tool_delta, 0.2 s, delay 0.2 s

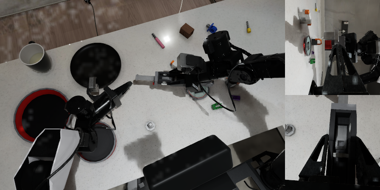R 98 593 257, -79 61 7, 9 0 100, 34. L -43 610 244, 75 -1 66, -2 -100 0, 0. Camera 718, 0 95 32, 100 0 0

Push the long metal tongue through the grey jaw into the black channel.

R500500500500500500466 L522499500500501500500
